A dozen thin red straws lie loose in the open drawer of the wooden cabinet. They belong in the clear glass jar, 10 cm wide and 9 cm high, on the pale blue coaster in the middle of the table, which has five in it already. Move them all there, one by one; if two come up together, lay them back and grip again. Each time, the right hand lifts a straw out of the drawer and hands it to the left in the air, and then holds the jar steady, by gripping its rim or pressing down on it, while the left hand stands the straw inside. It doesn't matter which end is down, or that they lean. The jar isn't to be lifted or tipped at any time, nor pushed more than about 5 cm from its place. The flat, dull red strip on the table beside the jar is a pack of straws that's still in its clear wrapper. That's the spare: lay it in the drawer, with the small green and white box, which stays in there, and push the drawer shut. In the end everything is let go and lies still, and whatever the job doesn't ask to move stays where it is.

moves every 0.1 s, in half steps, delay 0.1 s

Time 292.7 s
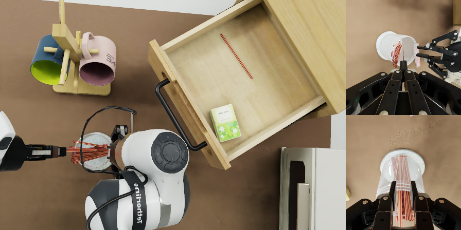C583 R478728246465594500500500400023e540619145 L453715247562578501578438501002e370617146

R503514490 L530546502
R503514490 L522532502500502502514
R503514490 L518520503500502502511
R503514490 L512510503500502500511
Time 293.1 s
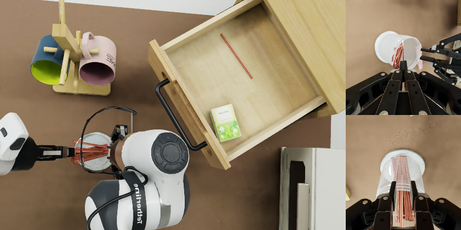C583 R478728246465594500500500400023e540619144 L456721247562579500579438502007e371618149

R503514490 L510506505
R503514490 L510504505
R503514490 L510504505
R503514490 L508504505
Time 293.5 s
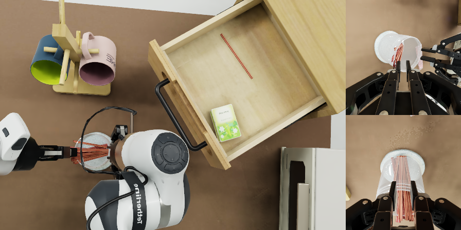C583 R478728246465594500500500400023e540619144 L456721247562579500579438501013e371619150

R503514490 L506504504
R503514490 L502504504
R503514490 L498502502
R503514490 L488486503
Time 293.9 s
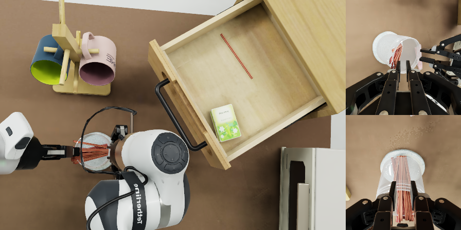C583 R478728246465594500500500400023e540619144 L457722247562578500578438501013e372619151

R503514490 L478470502
R503488490 L470442502502500494500
R503464492 L464418497499502488500
R503422492504488496500 L467398495499502482500
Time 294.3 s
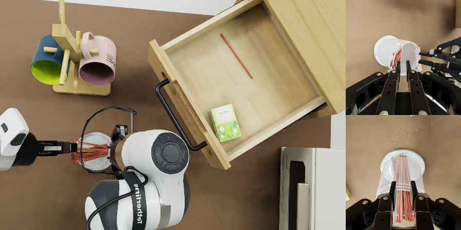C583 R478728246465594500500501400023e541618143 L455717250563577502577436501013e371618150

R503382492510476495500 L474386496496502478500
R505348492515464493500 L486384499496502476508
R507332491519458490500 L498386500496504476508
R509330493521454486500 L508390503496504476513
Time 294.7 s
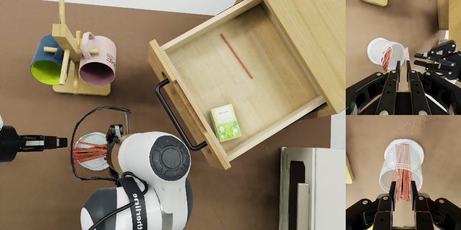C583 R477711246465594503514509401023e542616138 L453701253572570503570428501021e369617146

R512336495521454486500 L513394507496504474506
R514340497521452484500 L515394509496504474511
R516344501521452484500 L515394511496504474506
R529348512521452482506 L515394513498504474511
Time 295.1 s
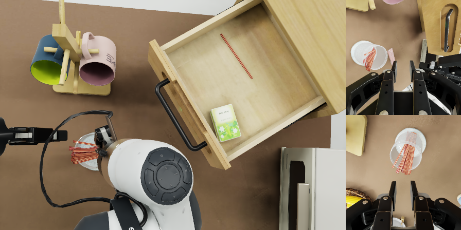C583 R476689245468594508534519408023e544613131 L456688256579562503562421501029e368616145

R542350523519452482506 L515394513498504474506
R572372542519454482506 L515396513496504474512
R595390561519454482500 L515398515496506474507
R604430568517458483500 L511418511496506478506
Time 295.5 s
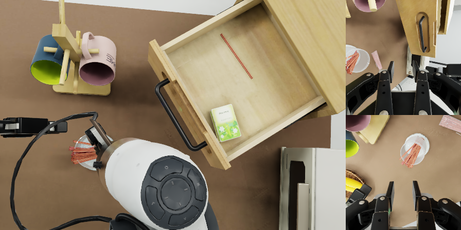C583 R483666249471595513559529425029e545612129 L460671260586550504550413500044e367616146

R602460570513464483500 L509438509495506484500
R596482571511466483500 L506454506495504486500
R568492553505476486500 L504468502493504491500
R568496551505476486500 L500480496493504493500
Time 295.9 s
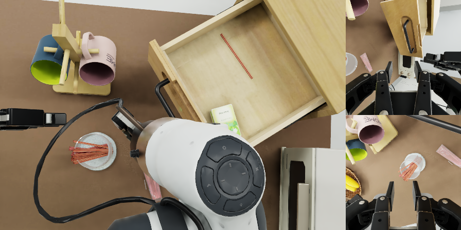C583 R495661257473595516571531437029e546613132 L461664262589545504545411499044e367617147

R572494550507476483500 L497488492494504496500
R585492555509472483500 L495490490494504496500
R570492545505480486500 L495490488494504496500
R574494546505480486500 L495490488494504496500
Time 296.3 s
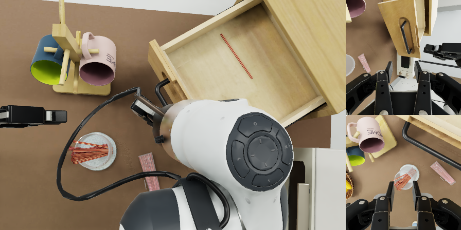C583 R504662264474595518580531449029e547615136 L462663263590544503544410499044e367617148

R578494550505476484500 L495492490494502498500
R587494555507472483500 L498496494
R572494544505480486500 L500498496
R574494546505480486500 L502498496
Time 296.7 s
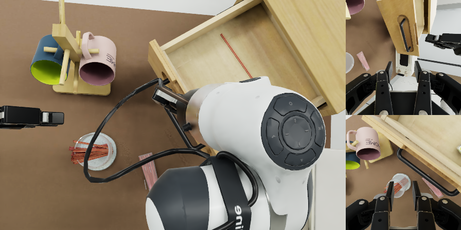C583 R515661271476595521587530462029e549616141 L461662262590543501543410500044e367617148

R578494548505476484500
R587494555507472481500
R572494544505480484500
R574496546505480484500
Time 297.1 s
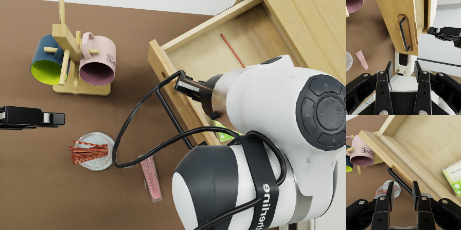C583 R523661277477595523592528473029e550618145 L461661262591542501542409501044e367617148

R578496550505476484500
R587496555507474481500
R574496544505480484500
R574504546505480484500
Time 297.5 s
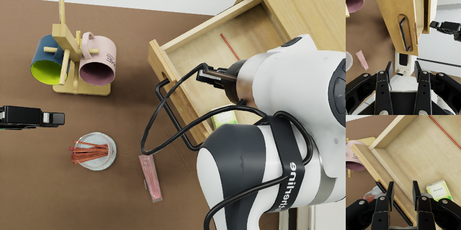C583 R534661285479594525596525487029e552621150 L461661262591542501542409501044e367617148

R574508550505476482500
R583512558506474479500
R568508547503480484500
R562524547503480484500
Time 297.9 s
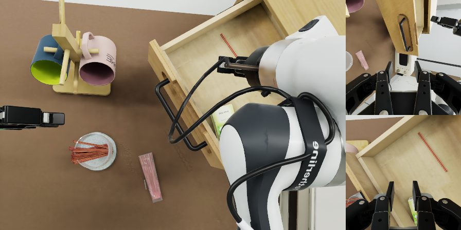C583 R542663290481594527598520499029e554624155 L461661262591542501542409501044e367617148

R558538550505476482500
R561550555506472479500
R549566556510472479500
R537578555510472479500
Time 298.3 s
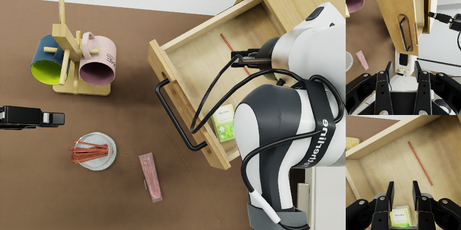C583 R550670297482594528598514514029e557629161 L461661262590543501543410501044e367617148

R524584546510472477500
R516564531507480481500
R512558519507484483500
R509550513505486486500
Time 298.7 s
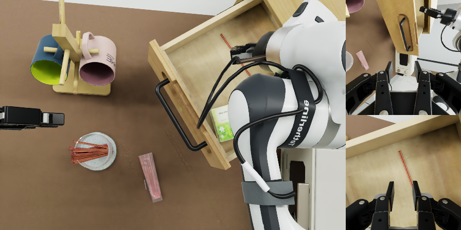C583 R552681303484594530596508525029e557632164 L461661262590543501543410501044e367617148

R509548509505486486500
R509546507505488486500
R509540507503490488500
R510534505501494490500
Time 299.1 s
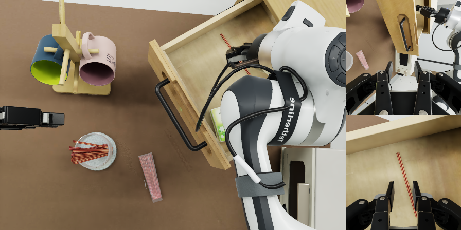C583 R552688305485594531595505532029e557632164 L461661262590543501543410501044e367617148

R510526503501498490500
R510522503501500492500
R510520503501500492500
R510520503501500492500
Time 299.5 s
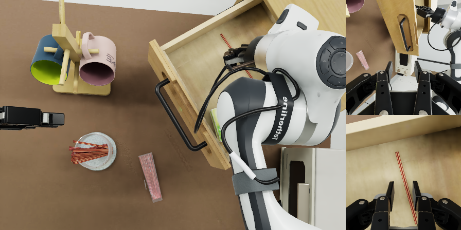C583 R552692305485594531594504533029e557632164 L461661262590543501543410501044e367617148

R510520503501500492500
R510514501501500492500
R510510501499498492500
R510504501499498492500
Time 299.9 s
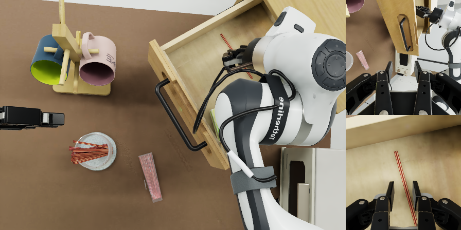C583 R552695305486594532594503533029e557632164 L461661262590543501543410501044e367617148

R510500501499500492500
R510500501499500492500
R510500501499500492500
R506500502
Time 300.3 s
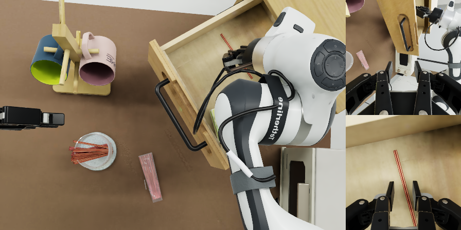C583 R552695305487594532594502534029e557632164 L461661262590543501543410501044e367617148

hold
hold
hold
hold
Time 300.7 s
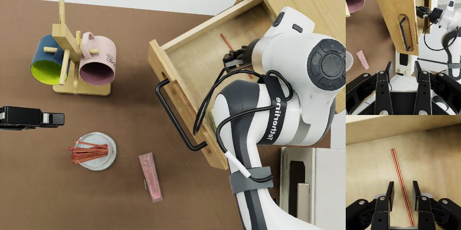C583 R553695305489594532594500534029e557632164 L461661262590543501543410501044e367617148

hold
hold
hold
R502506502
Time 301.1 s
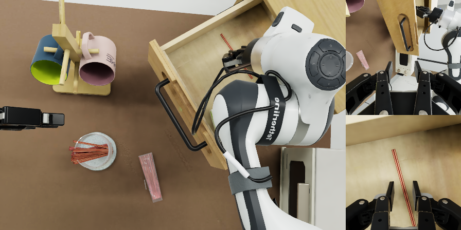C583 R553695305489594532594500533029e557632165 L461661261590543501543410501044e367617148

R502516502
R502522502
R502528502
R502522502502500500471
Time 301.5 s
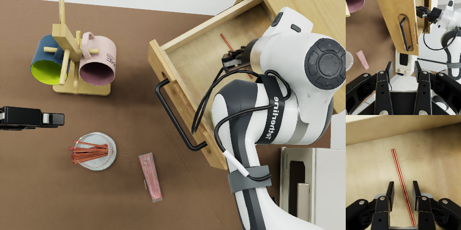C583 R553697305489594531594500533029e557633165 L461661261590543501543410501044e367617148

R502514502502500500471
R502508500502500500471
R502506498502500500488
R502506498
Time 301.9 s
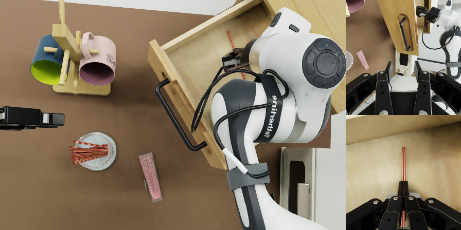C583 R553698306489594531594501533003e557633165 L461661262590543501543410501044e367617148

R502506498
R502504498
R502504496
R502504494
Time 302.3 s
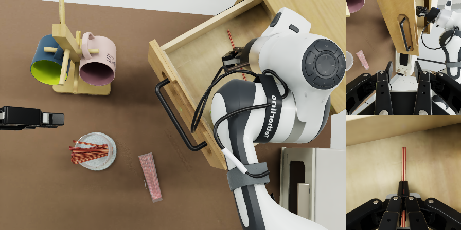C583 R553698306489594532594500533003e557633165 L461661262590543501543410501044e367617148

R501504492
R499504492
R501476488
R501446482
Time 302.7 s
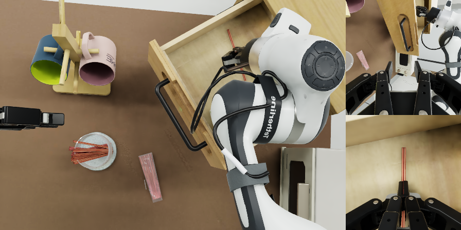C583 R553698306489594533594500533003e557633165 L461661262590543501543410501044e367617148

R500418472496490502497
R499398460496480504497
R497392458494474506497
R495390456495468510497
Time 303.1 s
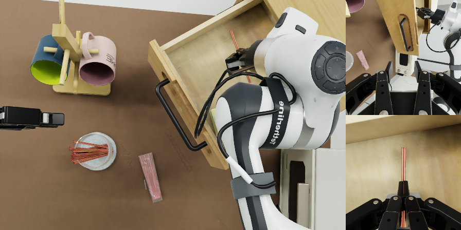C583 R553691303488594532593499536003e557630162 L461661262590543501543410501044e367617148

R491394457495464512497
R487396457497460514497
R487422469499470512497
R475424466499468512497
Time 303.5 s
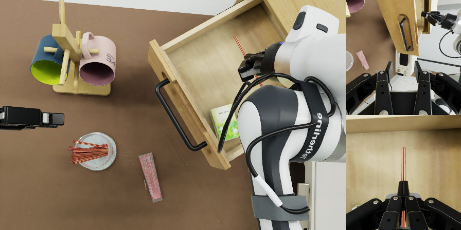C583 R554676296480594527586503551003e559627158 L461661262590543501543410501044e367617148

R463424459499464512497
R450416452499460514497
R436420449501458516497
R426426448501458516497
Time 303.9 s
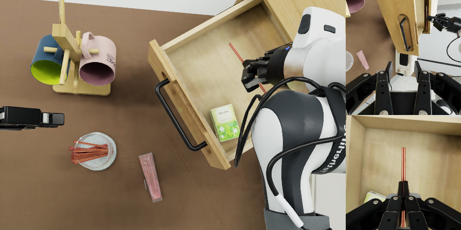C583 R549669290474594524579506561003e559625156 L461661262590543501543410501044e367617148

R418436448503458518497
R439454463501468514497
R437466463503468514497
R429474462503466514497
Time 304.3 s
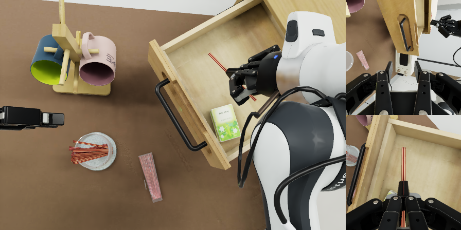C583 R539662285465592520567510573003e558623153 L461661262590543501543410501044e367617148

R414478455503462516497
R433478461503470514497
R431478459505470514497
R426478458507468515497
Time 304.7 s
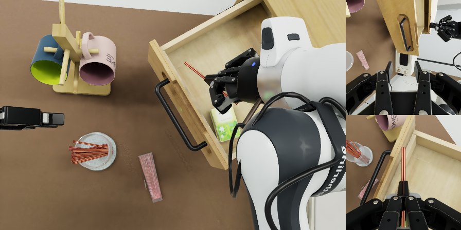C583 R527662280458589515555512583003e557622152 L461661262590543501543410501044e367617148

R414478455507464517497
R435478465507472513497
R433482467509472515497
R429484468511468517497
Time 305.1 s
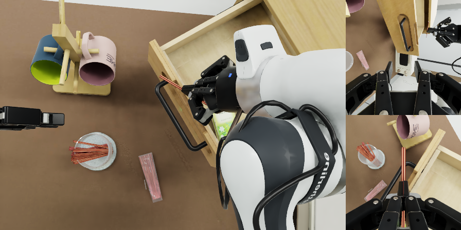C583 R517662276452587511544514589003e556621150 L461661262590543501543410501044e367617148

R415486465514466519497
R436484475513474515497
R434488475513474515497
R428492474515472517497
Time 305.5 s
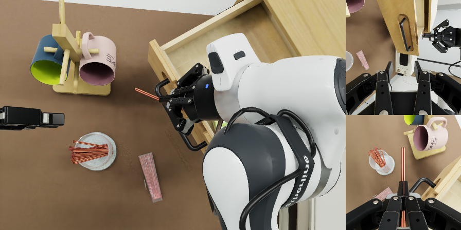C583 R507664271445583506531513594003e555620148 L461661262590543501543410501044e367617148

R415496471518468521497
R436492479515476517497
R436496477515476517497 L512506501
R436496477518476519497 L522510500
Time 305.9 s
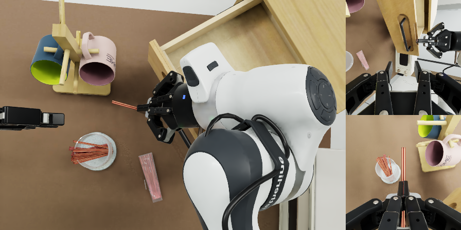C583 R496667267439579502517511598003e553619146 L461661262590543501543410501044e367617148

R432496477518476519497 L528514500
R444494482515480517497 L526512502
R453490486515482515497 L529514506
R459488489515484513497 L531514508
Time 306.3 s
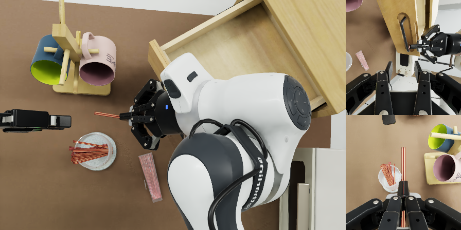C583 R488671264434575499507507599003e553618145 L464663261590544501544410501044e367617148

R461484493515486513497 L533516509
R463482495513488513497 L533516509
R472478496511490511497 L527510510
R480472500511494509497 L525508510
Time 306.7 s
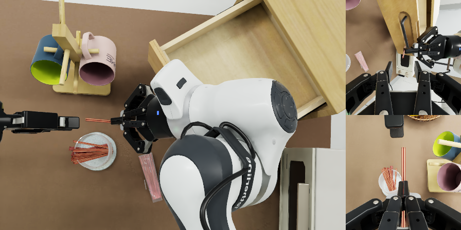C583 R484673262432573498502505600003e552618145 L467665260590544501544410501044e368618148

R484468503509494507497 L523506512
R486466505509496507497 L525506512
R486466505509496507497 L527506512
R488466505509496507497 L527506512
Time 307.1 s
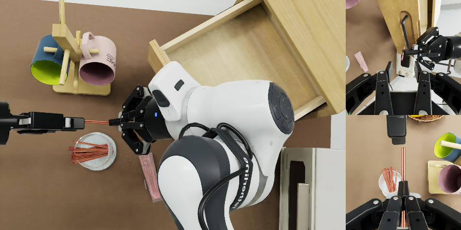C583 R483674262431573498501504600003e552618144 L469666260590545501545410501044e369618149

R490470505506496506497 L523502512
R494478504504498504497 L519498513
R498486506 L515496515
R500494506 L513496515
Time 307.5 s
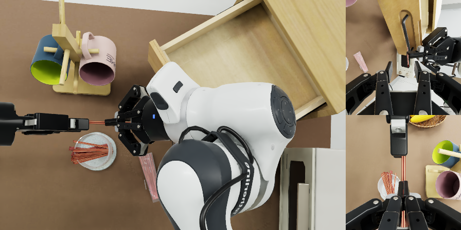C583 R482670261430571499499500600003e552617143 L471667260589545501545411501044e369618150

R500498506 L511496513
R500500504 L507498511
L503498508
R498502502 L500496504
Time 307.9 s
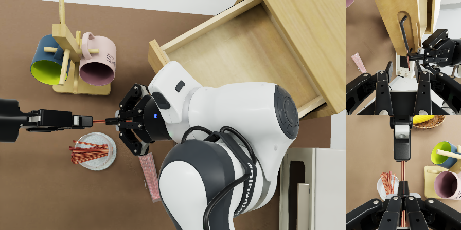C583 R482670262430571500500500600003e552617143 L473667261590543501543410501044e370619152

R498502502 L498496500
R498502502 L496496498
L496498496
L498500494
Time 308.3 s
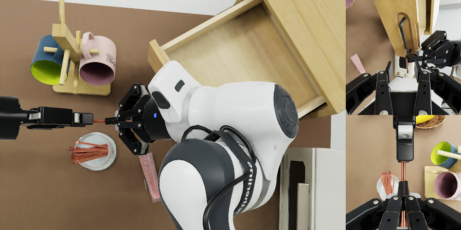C583 R482670262429571500499500600003e552617144 L473667262590543501543410501044e370619152

L498500494
L498500494
L498500494
L498500494
L498500494
L498500494
L498500494
L498500494
L498500494
L498500494
L498502496
